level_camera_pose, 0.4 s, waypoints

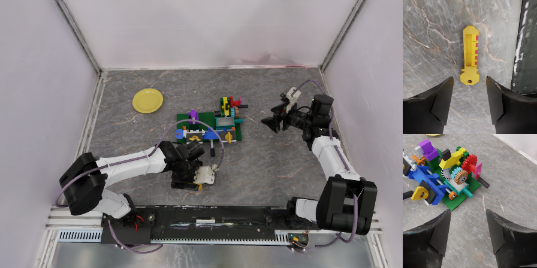R 229 774 502, -72 30 62, 65 1 76, 60. L -95 908 296, 25 97 -5, -17 0 -99, 53. Camera 962, -3 88 48, 100 3 0
R557694375428530562565501576060 L476727324525597495483500401053

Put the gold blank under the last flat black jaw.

R557693375428530562565501576059 L475736324525597494483499401054
